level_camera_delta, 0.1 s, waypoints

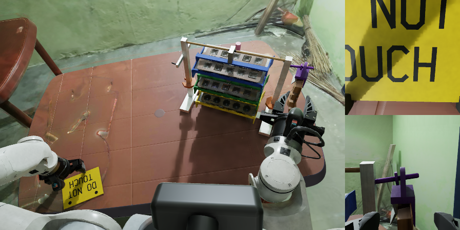R 255 557 397, 43 5 90, 90 0 -43, 45. L -507 838 327, -4 99 11, -94 0 -35, 82. Camera 851, -12 82 56, 99 14 0

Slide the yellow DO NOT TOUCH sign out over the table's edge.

R500500500499499500501 L500500476499483499501
